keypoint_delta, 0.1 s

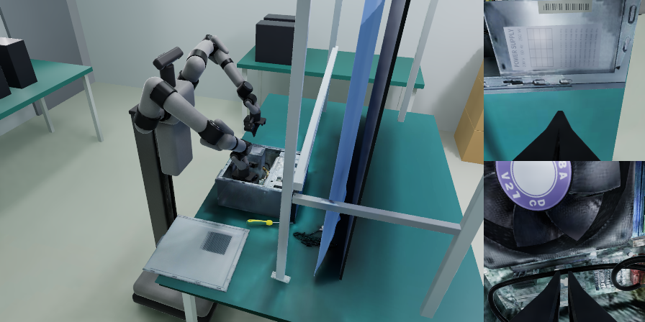R 11 1090 1353, 3 100 -1, 87 -3 -50, 6. L 65 937 1615, -2 100 0, -94 -2 35, 0. Camera 1153, 0 56 83, 100 0 0

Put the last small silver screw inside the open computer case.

R498507501502499500494500505 L500500500500500500500500500
